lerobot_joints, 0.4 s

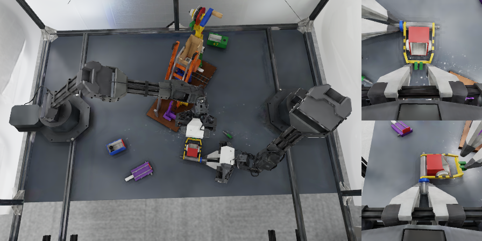R joints 46 27 43 71 -54 -22, -185 -98 19, 15 86 -48, 98 -18 -1, 9. L joints 0 45 -25 -25 77 107, -84 -59 40, -45 7 -89, 15 99 0, 26. Camera -319 -13 968, 30 1 -95, -2 -100 -1
{"right_j1.pos": 46.3, "right_j2.pos": 26.8, "right_j3.pos": 42.7, "right_j4.pos": 71.0, "right_j5.pos": -53.9, "right_j6.pos": -22.0, "right_grip.pos": 15, "left_j1.pos": 0.4, "left_j2.pos": 44.7, "left_j3.pos": -25.2, "left_j4.pos": -24.8, "left_j5.pos": 77.2, "left_j6.pos": 106.6, "left_grip.pos": 43}

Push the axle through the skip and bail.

{"right_j1.pos": 46.3, "right_j2.pos": 26.8, "right_j3.pos": 42.7, "right_j4.pos": 71.1, "right_j5.pos": -53.9, "right_j6.pos": -22.0, "right_grip.pos": 0, "left_j1.pos": 2.4, "left_j2.pos": 38.4, "left_j3.pos": -19.0, "left_j4.pos": -28.3, "left_j5.pos": 76.1, "left_j6.pos": 92.8, "left_grip.pos": 52}
